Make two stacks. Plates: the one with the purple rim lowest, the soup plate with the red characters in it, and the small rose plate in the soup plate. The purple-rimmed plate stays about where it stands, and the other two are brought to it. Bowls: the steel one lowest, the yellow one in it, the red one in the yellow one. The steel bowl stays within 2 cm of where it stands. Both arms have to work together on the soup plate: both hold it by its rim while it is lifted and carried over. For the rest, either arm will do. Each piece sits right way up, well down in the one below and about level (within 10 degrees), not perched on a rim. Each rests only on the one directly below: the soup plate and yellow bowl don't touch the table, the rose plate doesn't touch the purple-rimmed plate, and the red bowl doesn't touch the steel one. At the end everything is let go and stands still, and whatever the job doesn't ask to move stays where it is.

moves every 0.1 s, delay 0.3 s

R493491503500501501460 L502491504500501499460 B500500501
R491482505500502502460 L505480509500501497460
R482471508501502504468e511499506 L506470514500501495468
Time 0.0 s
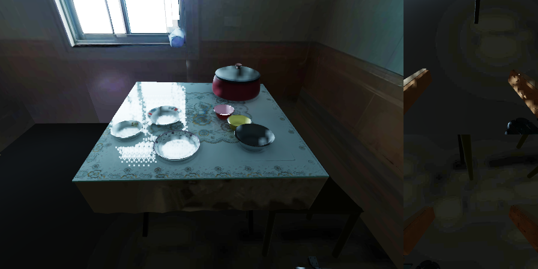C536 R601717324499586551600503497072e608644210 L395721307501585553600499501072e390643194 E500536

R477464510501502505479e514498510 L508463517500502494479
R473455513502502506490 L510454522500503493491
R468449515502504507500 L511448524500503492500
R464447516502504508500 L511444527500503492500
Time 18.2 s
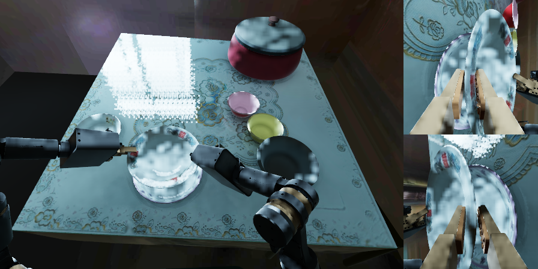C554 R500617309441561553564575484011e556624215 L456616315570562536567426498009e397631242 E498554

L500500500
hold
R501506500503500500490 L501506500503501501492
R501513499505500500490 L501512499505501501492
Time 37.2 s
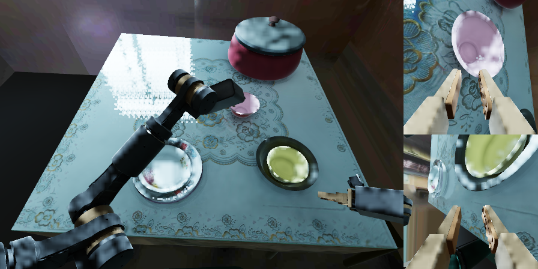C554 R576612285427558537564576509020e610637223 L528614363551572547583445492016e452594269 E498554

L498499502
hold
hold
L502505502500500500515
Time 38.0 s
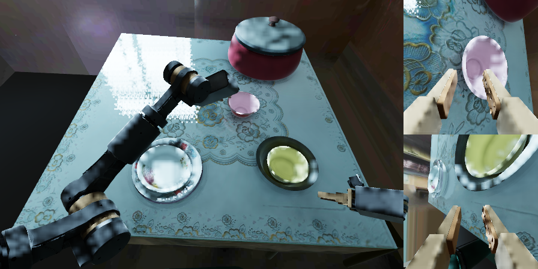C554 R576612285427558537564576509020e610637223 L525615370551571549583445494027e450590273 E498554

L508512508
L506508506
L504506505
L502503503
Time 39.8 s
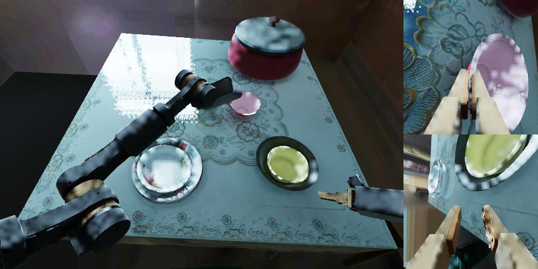C554 R576612285427558537564576509020e610637223 L530624375551571548583445494001e450584276 E498554

L511470482500511500500
L515468476501513500500
L519468470501514500500
L523480463500515499500
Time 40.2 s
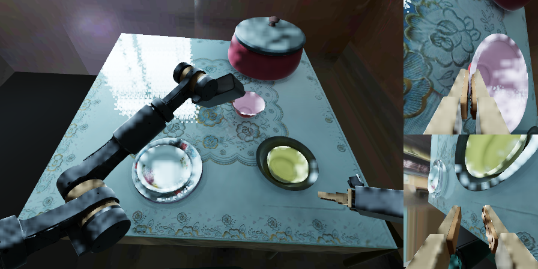C554 R576612285427558537564576509020e610637223 L532617370555572543582445487002e451583276 E498554

L525491458500516499500
L527497454500516500500
L528500452500516500500
L528503452500516500500
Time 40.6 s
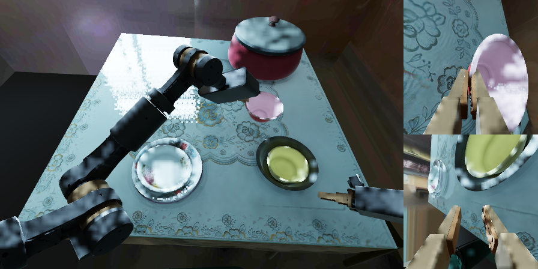C554 R576612285427558537564576509020e610637223 L541606356564571530577445468002e454582275 E498554

L528506454500515500500
L523514463499513500500
L518522471499512500500
L512520481500508500500
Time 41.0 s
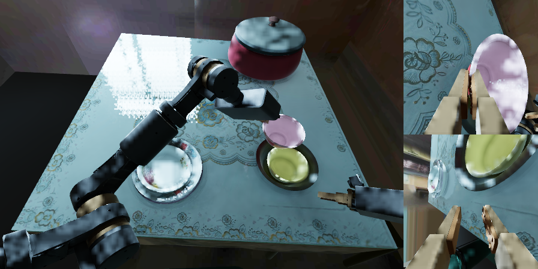C554 R576612285427558537564576509020e610637223 L552606338568571515568445452002e457585271 E498554

L507516488500505500500
L503509495500503500500
L501502499
hold
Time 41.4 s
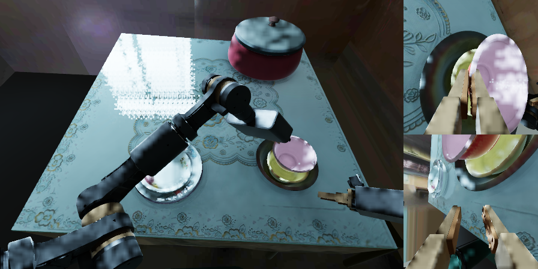C554 R576612285427558537564576509020e610637223 L560613325570571503559445441002e460586268 E498554

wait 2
L499506501
L498512502500500502500
L498512502
L499510501
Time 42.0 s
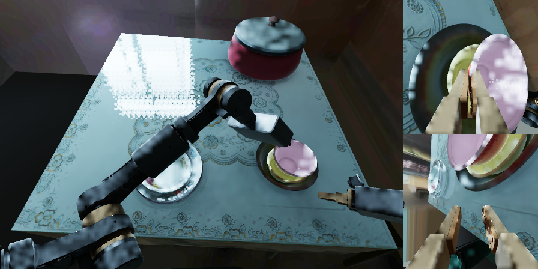C554 R576612285427558537564576509020e610637223 L561616323570571501557445439002e460586267 E498554

L500505500
hold
hold
hold
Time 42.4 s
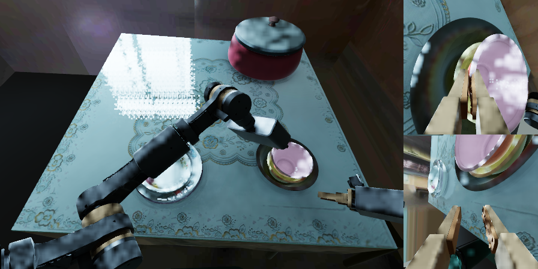C554 R576612285427558537564576509020e610637223 L560620324569572501558445439002e460587267 E498554

L499501500500500501514
L500501500500500501512
L500500500500500500507
hold
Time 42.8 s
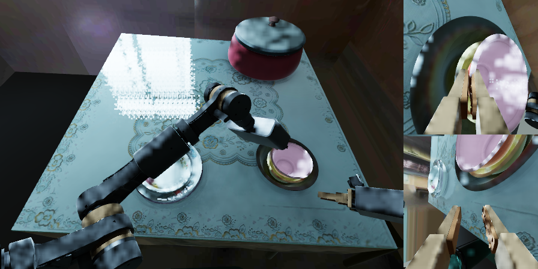C554 R576612285427558537564576509020e610637223 L560620323569572501558446439004e460587267 E498554

L496496500
L492491500
L487487501
L484485502e490506505
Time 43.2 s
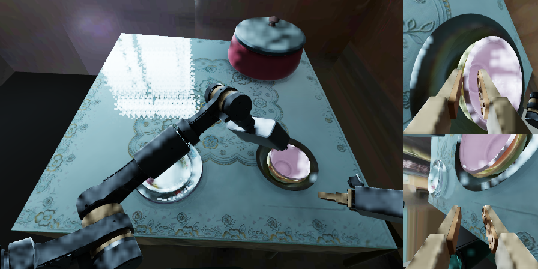C554 R576612285427558537564576509020e610637223 L560620323568573501558446439013e460587267 E498554

L486489506500494500500e491510502
L487495510500489500500
L486495512500486500500
L483495515500484500500
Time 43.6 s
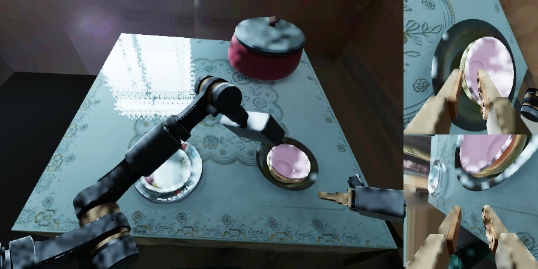C554 R576612285427558537564576509020e610637223 L554615324568573502560446441013e457589268 E498554

L485496513500486500500
L487497511500487500500
L491496508500491500500
L494498505500494500500
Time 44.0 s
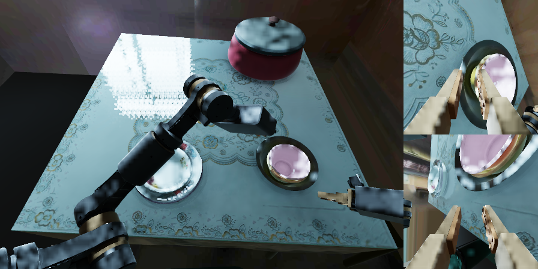C554 R576612285427558537564576509020e610637223 L548612330566573517571446455013e455595266 E498554

L497499503500497500500
Le496500503
hold
hold
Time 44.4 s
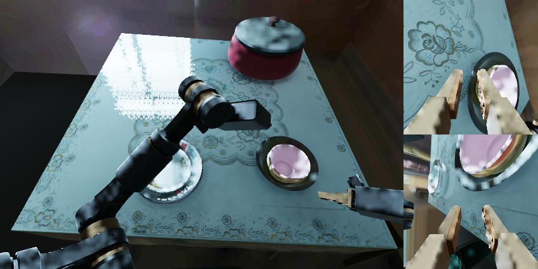C554 R576612285427558537564576509020e610637223 L544610334563573526576446464013e455597264 E498554

hold
hold
L492500496499499500487
L483500493498497500487
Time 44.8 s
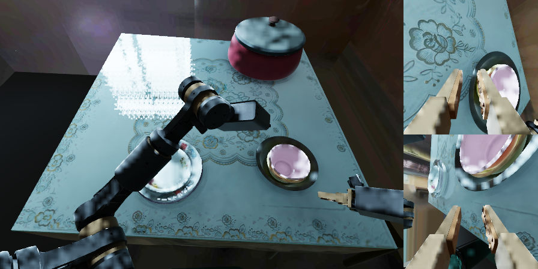C554 R576612285427558537564576509020e610637223 L544611334563573526577446465013e454597264 E498554

L472501489497496500500
L464502485497495500500
L455502482496493499500
L448502479494493499500
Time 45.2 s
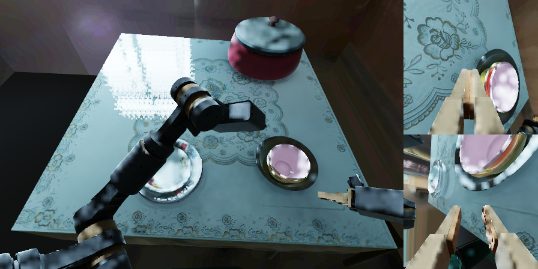C554 R576612285427558537564576509020e610637223 L539610332562574526578446468000e453601263 E498554

L445503478494493500500
L444503478495492500500
L445502477495492500500
L445502477495492500500
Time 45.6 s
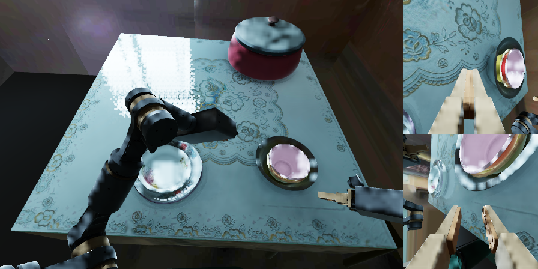C554 R576612285427558537564576509020e610637223 L518611323560575527580443480000e447611257 E498554

L445502478495492499500
L445502478494492499500
L446503478494492500500
L447504479495492500500
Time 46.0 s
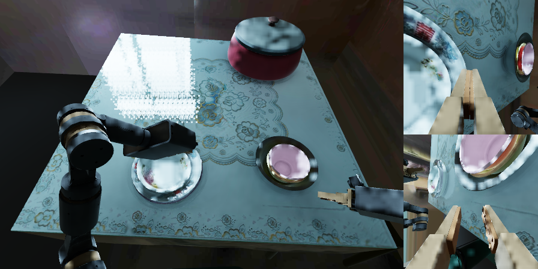C554 R576612285427558537564576509020e610637223 L493611313556578528582443495000e440619251 E498554

L455507483496493500500
L463510486497494500500
L474510490498496499500e496507489
L482509493498497500500e499505490
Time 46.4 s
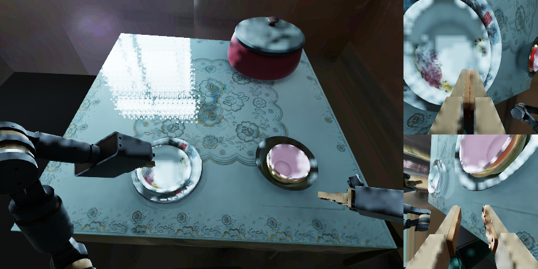C554 R576612285427558537564576509020e610637223 L472612304554580528581443508000e436623247 E498554

L492505496
L499501499
hold
hold
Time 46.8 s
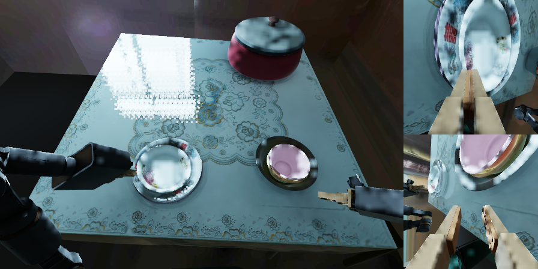C554 R576612285427558537564576509020e610637223 L459617299552581528581443516000e433626243 E498554

L500505503
L501509505
L502511504500501500500
L504511504
L504511503
